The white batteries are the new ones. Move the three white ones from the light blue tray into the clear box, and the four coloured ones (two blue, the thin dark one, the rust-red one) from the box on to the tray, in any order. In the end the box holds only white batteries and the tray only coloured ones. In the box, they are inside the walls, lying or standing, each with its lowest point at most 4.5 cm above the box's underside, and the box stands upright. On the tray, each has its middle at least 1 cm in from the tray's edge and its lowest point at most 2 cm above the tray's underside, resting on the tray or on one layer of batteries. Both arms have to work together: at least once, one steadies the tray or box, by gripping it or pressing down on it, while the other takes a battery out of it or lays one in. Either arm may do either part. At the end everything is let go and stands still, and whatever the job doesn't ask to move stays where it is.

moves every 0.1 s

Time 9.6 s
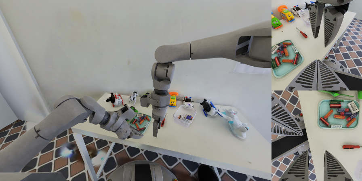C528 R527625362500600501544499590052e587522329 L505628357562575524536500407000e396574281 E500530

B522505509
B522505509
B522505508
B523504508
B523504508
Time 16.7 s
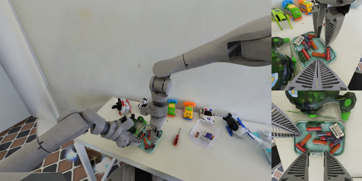C528 R529639358501600500554500584052e588519327 L507641354562575525537500407000e400575271 E500530

R500504503 L499502499
R500506500 L499502499
R500507500e498495500 L499502499
R500506501e498494500 L499501499
R498503503 L499502499
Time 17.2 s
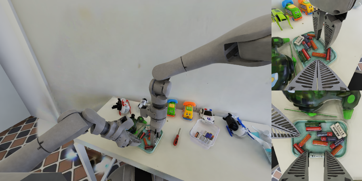C528 R529642358501600500554500584052e586518328 L507641354562574525537500407000e400575271 E500530

R499501503 L499502499
R500500502 L499502499
L499502499
L499502499
L499503499
L499503499
L499502499
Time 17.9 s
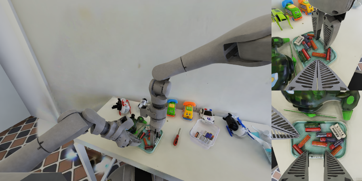C528 R529642358501600500554499584052e586518328 L507641354562575525537500407000e400575271 E500530

L499502499
R500500500500500500488 L499502499
R500500500500500500488 L499501499
R500500500500500500493 L499501499
R500500500500500500493 L499501499
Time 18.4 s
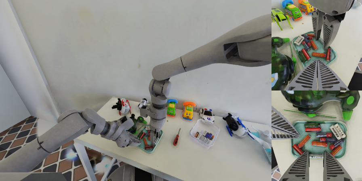C528 R529642358501600500554499584047e586518328 L507641354562575525537500407000e400575271 E500530

R500500500500500500493 L499501499
L499501499
L499502499
R500493500 L499502499
R500487500 L499502499
R500474500 L499502499
R499464500 L499502499
R503459502 L499502499
R508458503501499501490 L499502499
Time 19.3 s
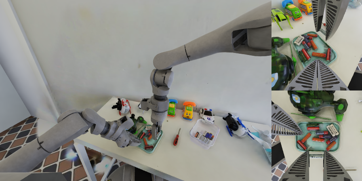C528 R531629358501600500553500585047e589510326 L507641354562575525537500407000e400575271 E500530

R516463505501486500490e511472491 L499502499
R524470508502474498490e513473489 L499502499
R533480506502470497504 L499502499
R539488506501470497500 L499502499
R539493506501469498490 L499502499
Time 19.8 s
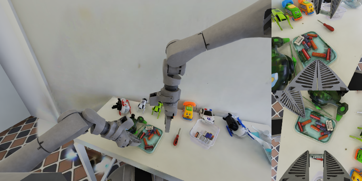C528 R547620363505600504510496599047e598500320 L507641354562575525537500407000e400575271 E500530

R537494507501468499490 L499502499
R533494507501469499504 L499502499
R532494508502470499500 L499502499
R533495509502470499490 L499503499
R533495509502470499490 L499503499
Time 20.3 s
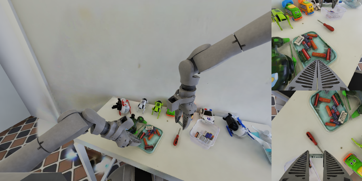C528 R567620367506599509455495589047e612494308 L507641354562575525537500407000e400575271 E500530

R533496509502470499490e527503474 L499502499
R533495510501470499504e526509476 L499502499
R535498508501470499500 L499502499
R536498508501470499490 L499502499
R534497509501470500490 L499502499
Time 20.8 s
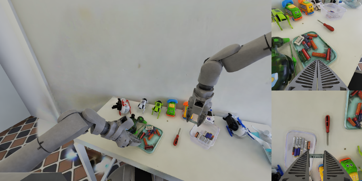C528 R586620372504599514414496551047e623497298 L507641354562575525537500407000e400575271 E500530

R535497510502470499504e516519485 L499501499
R537499508501471499500e515523488 L499501499
R537502506500471500490 L499501499
R530509503500475499490 L499501499
R520513502500479500490 L499501499
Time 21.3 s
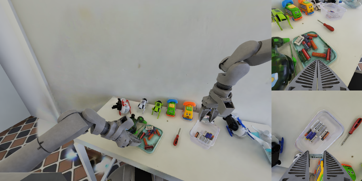C528 R604621377500598518400500502047e628505294 L507641354562575525537500407000e400575272 E500530

R507514501500489501504 L499501499
R500514498 L499501499
R497507501500500501490 L499502499
R496501502e501506500 L499502499
R497498503501500501504e501505499 L499501499
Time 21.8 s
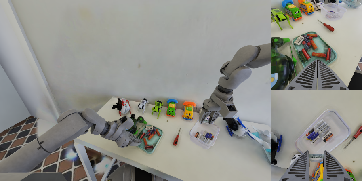C528 R605625377499598517400499496047e628508295 L507641354562575525537500407000e400575272 E500530

L499502499
R499500500500500500490 L499502499
L499502499
L499502499
R499500500500500501504 L499502499
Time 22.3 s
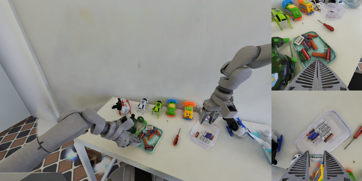C528 R605625377499598517400499496047e628508295 L507641354562575525537500407000e400575272 E500530

L499502499
R499500500500500500490 L499502499
L499502499
R499499501500500500504 L499502499
L499502499
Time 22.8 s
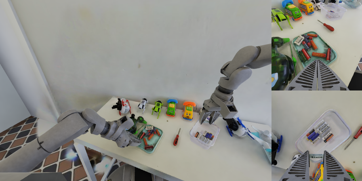C528 R606626377499599517400499496047e628508294 L507641354562575525537500407000e400575272 E500530

R499499501500500500490 L499502499
L499502499
R499500500500500500504 L499501499
L499501499
R500500500500500500490 L499502499
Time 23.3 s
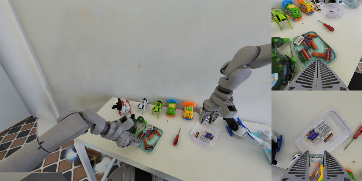C528 R605625377499598517400499496047e628509295 L507641354562575525537500407000e400575272 E500530

R501508500 L499502499
R502517500500500500504 L499501499
R503527500 L499501499
R502532500500500500490 L499502499
R501527500 L499502499
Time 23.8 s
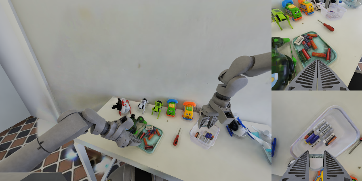C528 R605636377498599517400499497047e628512296 L507641354562575525537500407000e400575272 E500530

R501520500500500499504 L499501499
R501514501 L499501499
R502511501500500499490 L499502499
R502505501 L499502499
R502502501501499500504 L499502499
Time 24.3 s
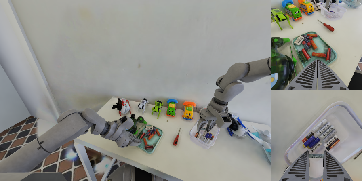C528 R606641377499599516400499497047e627515298 L507641354562575525537500407000e400575272 E500530

R501500502 L499501499
R501500501501500500490 L499502499
R501499501 L499502499
R502499501500500500504 L499502499
R502499501 L499502499
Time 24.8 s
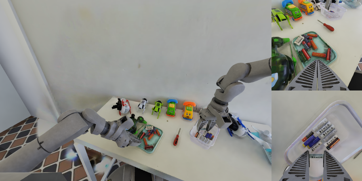C528 R606641377498598517400499497047e628515297 L507641354562575525537500407000e400575272 E500530

R501500500500500500490 L499502499
L499502499
R501500499500500499504 L499501499
R501500500 L499501499
R500500501500500500490 L499502499
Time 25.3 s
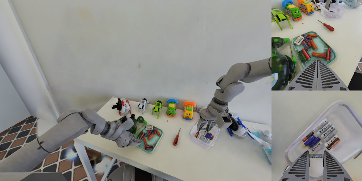C528 R606641377499598517400499497047e628515297 L507641354562575525537500407000e400575272 E500530

L499502499
R500500499500500500504 L499501499
L499501499
R500500499500500500490 L499502499
R501500500500500500514 L499502499
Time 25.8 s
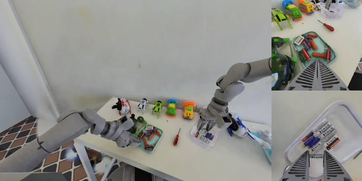C528 R605641377498598517400499497047e628515297 L507641354562575525537500407000e400575272 E500530

R501500500500500500508 L499501499
R501500500500500500505 L499501499
L499502499
L499502499
L499501499
R499489500500502500500 L499501499
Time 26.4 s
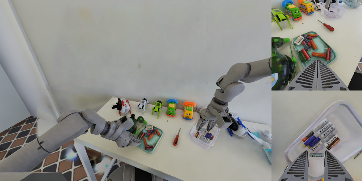C528 R606640377499598517400499497055e628514297 L507641354562575525537500407000e400575272 E500530

R499477500500503500500 L499501499
R495465498499513502500 L499502499
R493459497499523503500 L499502499
R490470496500532502500 L499501499
R486483496500538503500 L499502499
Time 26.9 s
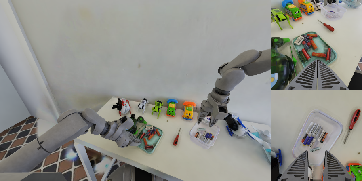C528 R602627375501599515406496534055e630510293 L507641354562575525537500407000e400575272 E500530

R485494493499540503500 L499502499
R486498493499540503500e503508496 L499502499
R487499493499541503500e502509499 L499502499
R487502491498541504500 L499502499
R491503491498541504500 L499502499
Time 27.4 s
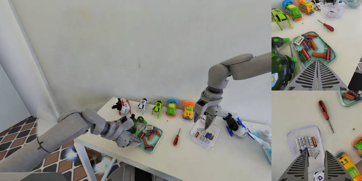C528 R596625372504599511453492588055e630512292 L507641354562575525537500407000e400575272 E500530

R493502493498540503500 L499501499
R494502494497540503500 L499502499
R495503495497540503500 L499502499
R497505494498541503500 L499501499
R498505494498541503500 L499501499
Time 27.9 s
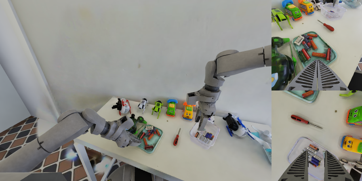C528 R593625370503600506524494597055e627515299 L507641354562575525537500407000e400575272 E500530

R499506492497538503500 L499502499
R500507492496535502500 L499502499
R501507492497525501500 L499501499
R502507492497517501500 L499501499
R500505494498509501500 L499502499
